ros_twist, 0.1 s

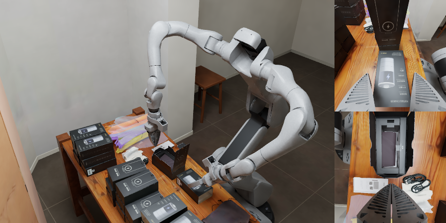R 401 -249 107, 0 0 -100, 99 12 0, 0. L 363 110 96, 2 -66 -75, -100 -4 0, 114. Base. Head 0 49. Camera 1180 1017 1353, -47 -68 -56, -83 56 0

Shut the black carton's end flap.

right_twist: {linear: {x: -0.028, y: 0.004, z: -0.062}, angular: {x: 0.01, y: 0.05, z: -0.03}}
right_gripper: {position: 0.000}
left_twist: {linear: {x: 0.000, y: 0.000, z: 0.000}, angular: {x: 0.00, y: 0.00, z: 0.00}}
left_gripper: {position: 0.114}
cmd_vel: {linear: {x: 0.000, y: 0.000}, angular: {z: 0.00}}
head: {pan: 0.00, tilt: 0.00}
